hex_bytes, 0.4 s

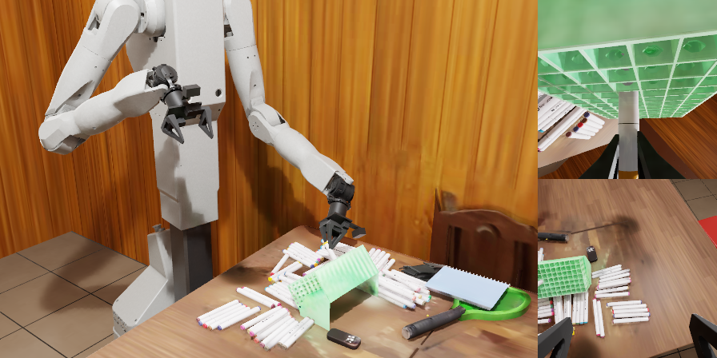R -197 398 1427, 49 63 -61, -79 2 -62, 89. L 188 770 1504, -25 60 -76, 41 -64 -64, 13. Base. Head 8 66. Camera 920, 0 34 94, 100 0 0

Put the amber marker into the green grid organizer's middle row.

80080080080080080001F8118077F67FF802801B71800800800800800
